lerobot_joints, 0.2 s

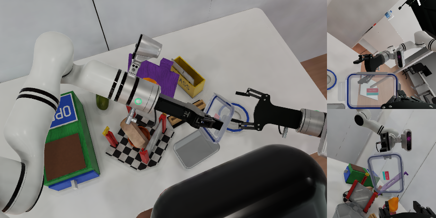R joints -4 64 -152 -80 -156 60 166, 272 -208 209, 63 75 -17, 72 -49 49, 61. L joints -67 -109 103 40 64 95 -139, 229 -108 297, -55 -76 -33, -65 14 75, 2. Camera 99 56 767, 38 -15 -91, -36 -93 0
{"right_j1.pos": -3.9, "right_j2.pos": 64.2, "right_j3.pos": -152.3, "right_j4.pos": -79.9, "right_j5.pos": -156.2, "right_j6.pos": 60.1, "right_j7.pos": 166.1, "right_grip.pos": 96, "left_j1.pos": -67.0, "left_j2.pos": -108.6, "left_j3.pos": 102.6, "left_j4.pos": 40.4, "left_j5.pos": 64.4, "left_j6.pos": 95.2, "left_j7.pos": -139.1, "left_grip.pos": 3}

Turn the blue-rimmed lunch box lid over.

{"right_j1.pos": -3.9, "right_j2.pos": 64.2, "right_j3.pos": -152.3, "right_j4.pos": -80.0, "right_j5.pos": -156.2, "right_j6.pos": 60.1, "right_j7.pos": 166.1, "right_grip.pos": 98, "left_j1.pos": -64.3, "left_j2.pos": -110.8, "left_j3.pos": 100.3, "left_j4.pos": 41.2, "left_j5.pos": 61.6, "left_j6.pos": 90.8, "left_j7.pos": -145.3, "left_grip.pos": 0}
